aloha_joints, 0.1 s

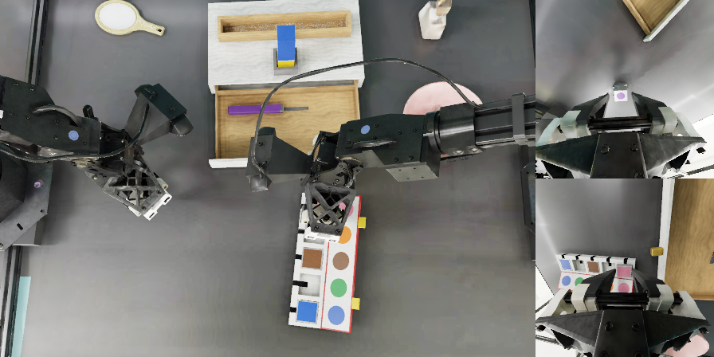R joints -2 18 20 14 44 -6, -18 -51 40, -15 17 -97, 98 -8 -17, 31. L joints 1 -6 50 0 45 -47, 5 226 46, 0 -1 -100, -67 -75 1, 49. Camera -164 -9 804, 23 4 -97, 3 -100 -4
[0.024, -0.105, 0.875, 0.005, 0.794, -0.818, 0.75, -0.039, 0.310, 0.350, 0.243, 0.763, -0.109, 0.48]

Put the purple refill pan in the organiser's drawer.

[0.024, -0.105, 0.875, 0.005, 0.794, -0.819, 0.77, -0.045, 0.306, 0.369, 0.245, 0.759, -0.116, 0.31]
